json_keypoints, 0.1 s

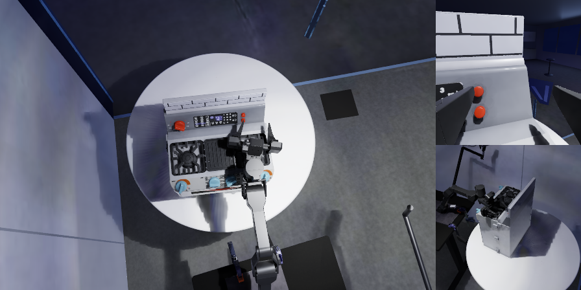R 636 -138 425, 92 -38 4, -38 -92 -1, 86. Camera 268 105 1545, 28 -8 -96, -27 -96 0
{"arm": {"points": [525.3, -92.0, 420.3, 656.4, -89.1, 426.0, 615.7, -187.0, 425.0]}}

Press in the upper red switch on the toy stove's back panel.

{"arm": {"points": [525.5, -92.0, 420.0, 656.5, -89.3, 425.6, 616.0, -186.9, 424.6]}}
